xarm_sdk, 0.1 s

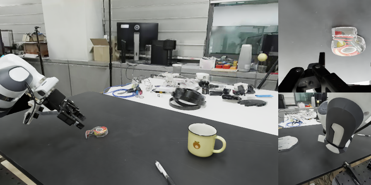R 456 125 63, 47 -49 -74, 72 70 0, 66. Camera 2 -449 399, 79 53 -29, 56 -83 0
arm.set_servo_cartesian([456.0, 124.7, 62.5, -179.8, 42.6, 134.2])
arm.set_gripper_position(636)

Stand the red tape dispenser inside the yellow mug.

arm.set_servo_cartesian([457.1, 122.9, 54.7, -179.6, 42.1, 135.3])
